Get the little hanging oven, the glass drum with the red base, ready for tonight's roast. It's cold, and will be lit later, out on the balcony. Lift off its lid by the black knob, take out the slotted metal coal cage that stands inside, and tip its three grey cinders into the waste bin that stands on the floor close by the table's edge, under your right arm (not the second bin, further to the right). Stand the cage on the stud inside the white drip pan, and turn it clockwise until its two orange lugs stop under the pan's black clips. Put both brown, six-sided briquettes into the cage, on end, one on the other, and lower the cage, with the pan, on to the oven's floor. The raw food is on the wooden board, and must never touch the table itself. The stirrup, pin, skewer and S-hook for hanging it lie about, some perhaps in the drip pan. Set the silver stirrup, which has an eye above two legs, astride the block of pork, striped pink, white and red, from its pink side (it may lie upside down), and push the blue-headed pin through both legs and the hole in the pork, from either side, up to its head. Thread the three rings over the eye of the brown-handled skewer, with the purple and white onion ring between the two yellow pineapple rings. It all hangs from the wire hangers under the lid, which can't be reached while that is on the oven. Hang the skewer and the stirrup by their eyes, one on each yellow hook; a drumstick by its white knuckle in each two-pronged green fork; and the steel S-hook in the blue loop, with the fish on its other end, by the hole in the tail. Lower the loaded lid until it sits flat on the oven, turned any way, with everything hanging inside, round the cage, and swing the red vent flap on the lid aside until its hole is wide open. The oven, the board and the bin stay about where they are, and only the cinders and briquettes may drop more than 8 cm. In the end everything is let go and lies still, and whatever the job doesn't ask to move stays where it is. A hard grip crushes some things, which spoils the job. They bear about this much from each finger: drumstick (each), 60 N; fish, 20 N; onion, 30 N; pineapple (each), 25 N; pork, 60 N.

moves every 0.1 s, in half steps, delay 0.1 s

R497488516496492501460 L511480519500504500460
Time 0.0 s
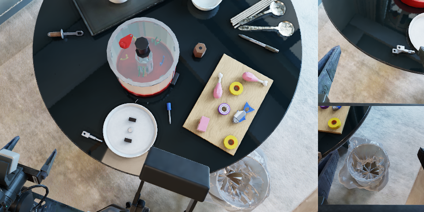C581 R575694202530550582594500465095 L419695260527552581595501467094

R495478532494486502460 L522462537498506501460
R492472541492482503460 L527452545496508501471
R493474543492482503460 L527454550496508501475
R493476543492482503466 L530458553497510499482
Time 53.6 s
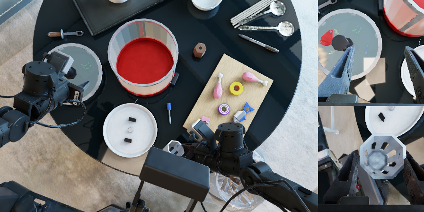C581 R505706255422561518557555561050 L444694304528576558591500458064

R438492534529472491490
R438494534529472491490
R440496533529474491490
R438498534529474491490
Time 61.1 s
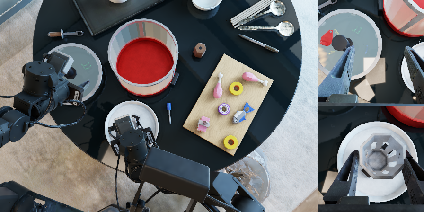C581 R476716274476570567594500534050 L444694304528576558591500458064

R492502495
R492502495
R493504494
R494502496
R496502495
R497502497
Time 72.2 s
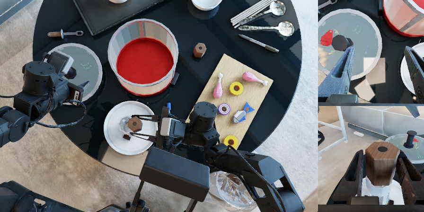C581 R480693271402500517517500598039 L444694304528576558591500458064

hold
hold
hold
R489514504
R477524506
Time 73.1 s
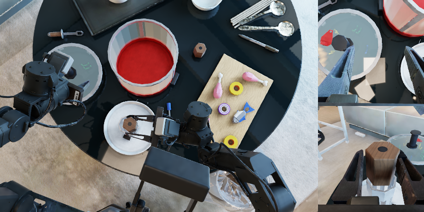C581 R476696272401499516516500599039 L444694304528576558591500458064

R488516507
R489516504
R493516505499504498490
R496516506
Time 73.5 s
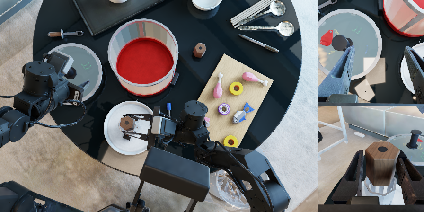C581 R474698273401499517517500599039 L444694304528576558591500458064

R498520505
R500520504
R501514504
R502506506
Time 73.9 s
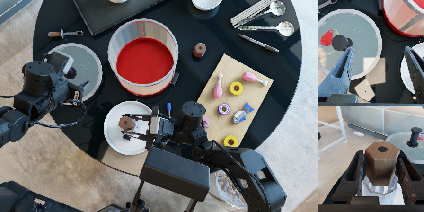C581 R473700273401500517517501599039 L444694304528576558591500458064

R502504506
R502504506
R501504504
hold
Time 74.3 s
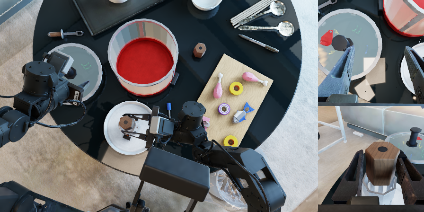C581 R473700273402500518518500598039 L444694304528576558591500458064

hold
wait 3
R499502498
R499504498
R499508496
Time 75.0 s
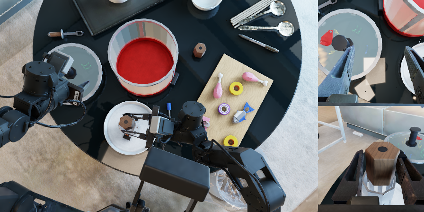C581 R473701274402500518518500598039 L444694304528576558591500458064

R499512498
R499514498
R501516497
R501516497
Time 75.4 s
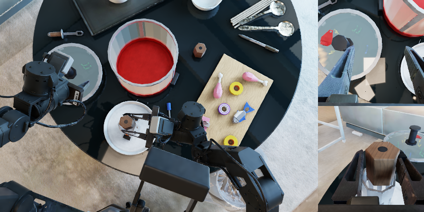C581 R473703274402500518518500598039 L444694304528576558591500458064

R501518497
R499520498
R499524496
R501518497
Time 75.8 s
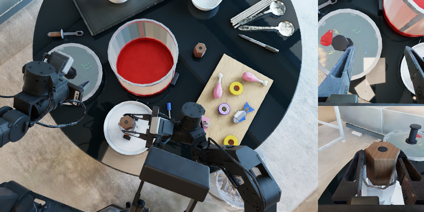C581 R473706274402500518518500598039 L444694304528576558591500458064

R502504499
hold
hold
hold
R499500498502498499516
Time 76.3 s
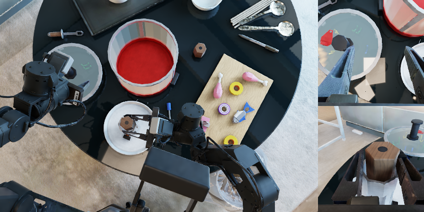C581 R473707274402500518518500598039 L444694304528576558591500458064

R499500498500500500516
R499500498500500500513
hold
hold
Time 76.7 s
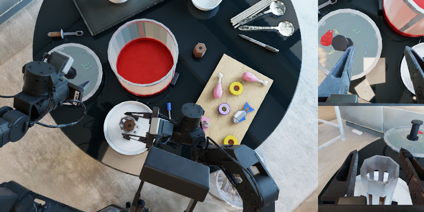C581 R473707274402500518518500598053 L444694304528576558591500458064

hold
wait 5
R530498495
R559498491
R552496498
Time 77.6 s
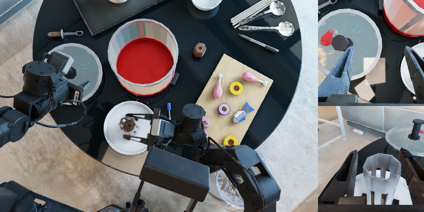C581 R478707272401500517517500599053 L444694304528576558591500458064

R553494517497510497500
R557494526493516494500
R548494525496514495500
R544494539495520493500
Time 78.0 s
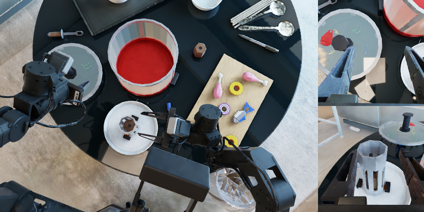C581 R488706276403504525525502597053 L444694304528576558591500458064

R542496551492526490500
R538496546493522492500
R544496550495524491500
R546502555492528490500
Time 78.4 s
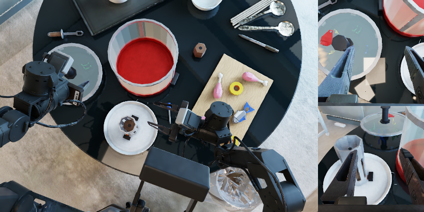C581 R496707285409513541542506591053 L444694304528576558591500458064

R541500549493522492500
R541502549495522491500
R549506557492528490500
R541506549493524492500
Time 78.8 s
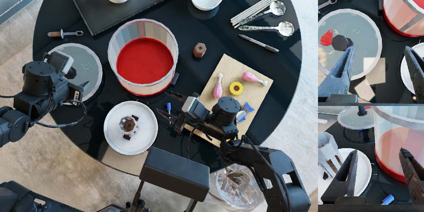C581 R503709293417520552555508583053 L444694304528576558591500458064

R541508549495524491500
R545514554492526490500
R541514547493522492500
R541516549493522494500
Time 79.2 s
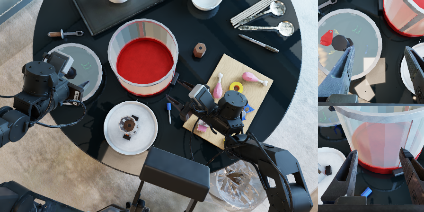C581 R511710303428527564568507573053 L444694304528576558591500458064

R545524552492526490500
R541524547493524492500
R541522547493524492500
R545526552492526490500
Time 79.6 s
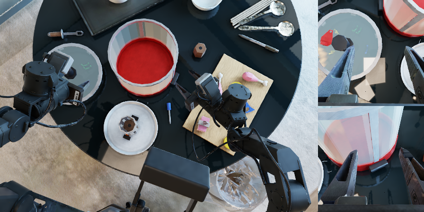C581 R519714311441535573579506561053 L444694304528576558591500458064

R541526547493522492500
R541528547493522492500
R543532548493524492500
R541530547493524492500
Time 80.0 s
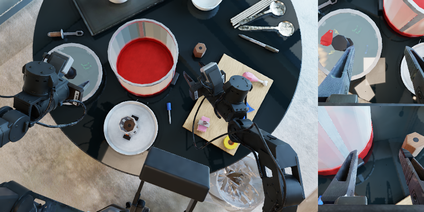C581 R527720320456542579588504547053 L444694304528576558591500458064

R526520529496514495500
R517514523497510497500
R520516525497512497500
R522518524497512497500
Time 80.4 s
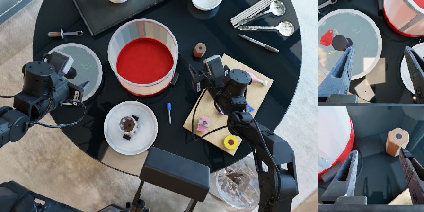C581 R531723326465546581592502539053 L444694304528576558591500458064

R518518519497510497500
R514514516497508499500
R514510514499508498500
R514510514499508498500
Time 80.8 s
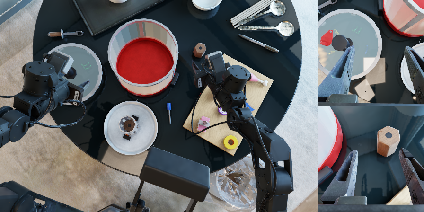C581 R534726329470548582594501534053 L444694304528576558591500458064

R513510512497506499500
R510510511497506499500
R512508510499506498500
R507504506
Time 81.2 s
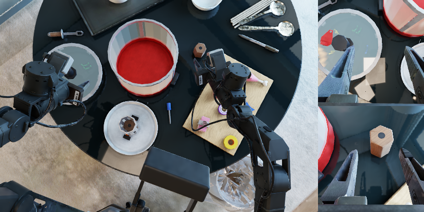C581 R535727330473549583595500531053 L444694304528576558591500458064

R505504502
R503502501
R503502501
R503502503
R503502501
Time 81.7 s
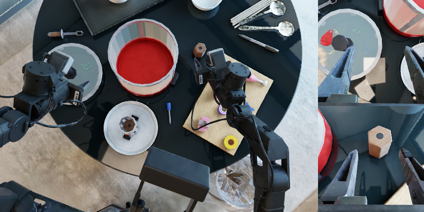C581 R536728331473549583595500531053 L444694304528576558591500458064

hold
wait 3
R495512515500496500500
R491520527500492500500
R490524529502492499500
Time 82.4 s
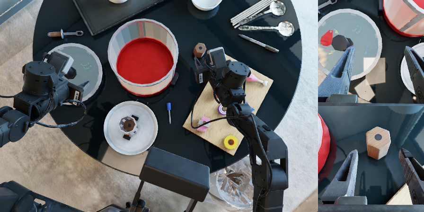C581 R535730333473550582595500532053 L444694304528576558591500458064

R492514518502494499500
R491506516
R494504517
R494502517
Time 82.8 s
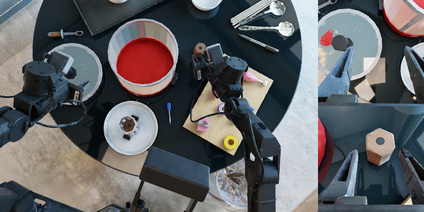C581 R534733337471550582594500533053 L444694304528576558591500458064

R490506512
R489506510
R487504511502496499500
R488502513
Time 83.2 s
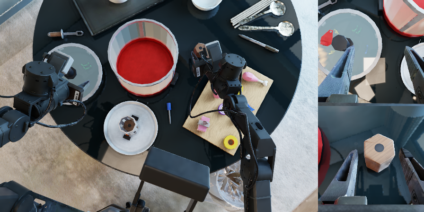C581 R534734339471550582594499533053 L444694304528576558591500458064

R490500508502498499460
R491498503502498499460
R492496501500498500469
R493496498500498500475
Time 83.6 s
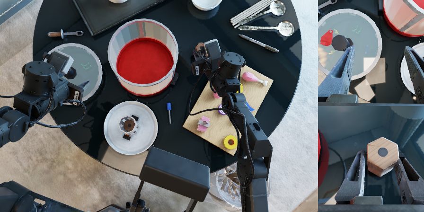C581 R533735340471550582594499534035 L444694304528576558591500458064

R493496498500498500475
R494496500501498502475
R494498500
hold
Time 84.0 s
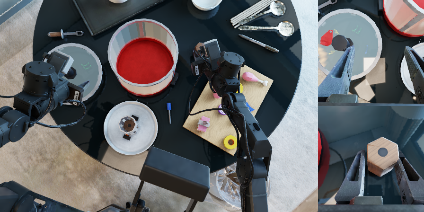C581 R533735340471550582594499534035 L444694304528576558591500458064

hold
hold
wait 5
R500470500
R502440499
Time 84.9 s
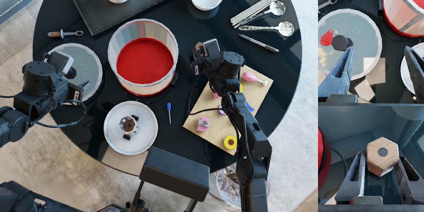C581 R532735340470550581594500535035 L444694304528576558591500458064

R499414481
R500398466
R495408434
R487428413
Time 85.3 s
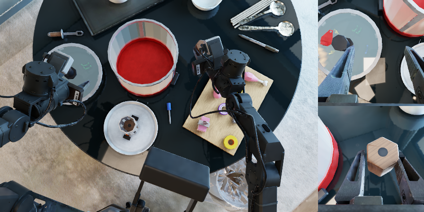C581 R532717334470548582594499535035 L444694304528576558591500458064

R479450410
R475462420
R474466431
R484478457
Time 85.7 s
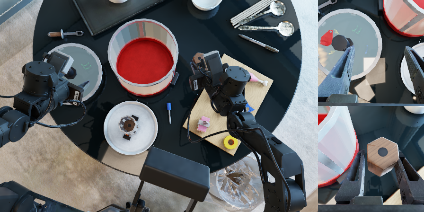C581 R527708319470549582594499535035 L444694304528576558591500458064

R480478458
R473474450
R464470437
R474476458
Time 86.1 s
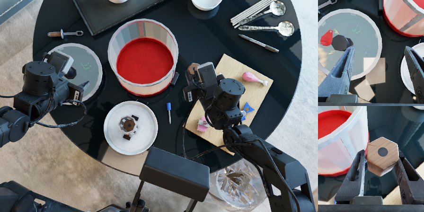C581 R520703309469549581593500536035 L444694304528576558591500458064

R475482460
R468482454
R453476441
R466482461
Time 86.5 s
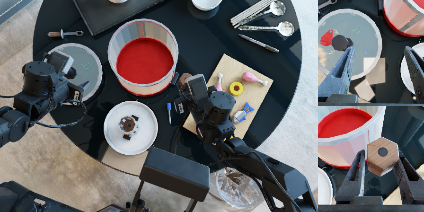C581 R514701302470549581594500535035 L444694304528576558591500458064

R470488464
R463488458
R446482445
R461488463
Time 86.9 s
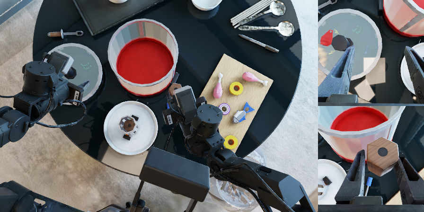C581 R506698294470550582594500535035 L444694304528576558591500458064

R462494467
R459496464
R438494453
R455504464
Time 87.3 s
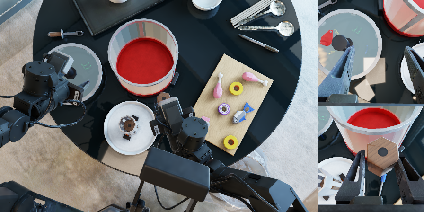C581 R496696286469549582594500535035 L444694304528576558591500458064

R457506469
R452504469
R437502463
R453506471
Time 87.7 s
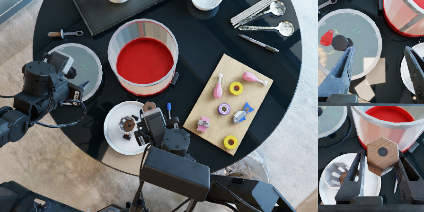C581 R487697280469549581593500536035 L444694304528576558591500458064

R465506479
R470504483
R469500486
R474504486
